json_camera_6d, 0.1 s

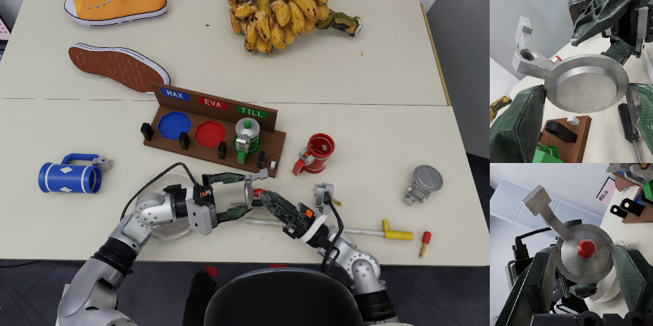R 37 62 590, -80 -60 5, 8 -3 100, 43. L 2 59 594, 98 -15 14, 10 95 30, 59. Camera 678, 0 -39 -92
{"right": {"position": [0.037, 0.062, 0.590], "rotation": [0.594, -0.802, -0.068, 0.077, -0.028, 0.997], "gripper": 0.043}, "left": {"position": [0.002, 0.059, 0.594], "rotation": [0.178, 0.278, -0.944, 0.101, 0.949, 0.299], "gripper": 0.059}}

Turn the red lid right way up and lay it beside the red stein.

{"right": {"position": [0.034, 0.059, 0.592], "rotation": [0.592, -0.802, -0.074, 0.088, -0.027, 0.996], "gripper": 0.044}, "left": {"position": [0.002, 0.059, 0.594], "rotation": [0.178, 0.280, -0.943, 0.100, 0.948, 0.301], "gripper": 0.018}}
